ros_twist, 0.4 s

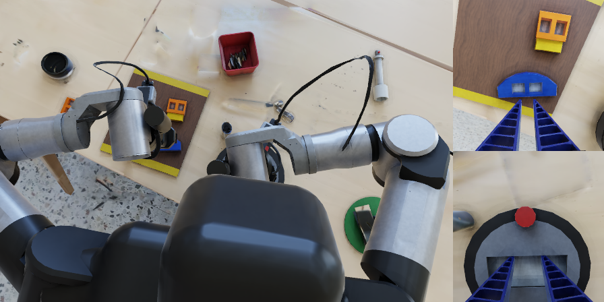R 262 -43 42, 23 -9 -97, -37 -93 0, 40. L 291 202 64, 17 2 -98, 14 -99 0, 19. Camera 92 -1 983, 21 3 -98, 14 -99 0

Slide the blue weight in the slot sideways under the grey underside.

right_twist: {linear: {x: -0.001, y: 0.001, z: 0.000}, angular: {x: 0.00, y: 0.00, z: 0.00}}
right_gripper: {position: 0.040}
left_twist: {linear: {x: 0.002, y: 0.002, z: -0.056}, angular: {x: 0.00, y: 0.01, z: 0.03}}
left_gripper: {position: 0.018}
